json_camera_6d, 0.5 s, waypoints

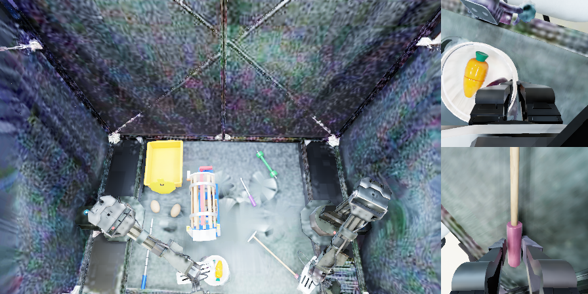R 341 562 1079, -10 65 76, 62 -55 55, 17. L -75 529 1061, 19 56 81, -95 32 1, 3. Camera 1236, -1 -45 -89
{"right": {"position": [0.341, 0.562, 1.079], "rotation": [-0.775, -0.525, 0.351, 0.624, -0.552, 0.553], "gripper": 0.017}, "left": {"position": [-0.075, 0.529, 1.061], "rotation": [0.253, 0.767, -0.589, -0.948, 0.318, 0.008], "gripper": 0.003}}

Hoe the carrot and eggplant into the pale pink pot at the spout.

{"right": {"position": [0.343, 0.561, 1.083], "rotation": [-0.779, -0.523, 0.347, 0.621, -0.561, 0.548], "gripper": 0.000}, "left": {"position": [-0.077, 0.533, 1.070], "rotation": [0.251, 0.775, -0.580, -0.950, 0.311, 0.003], "gripper": 0.000}}
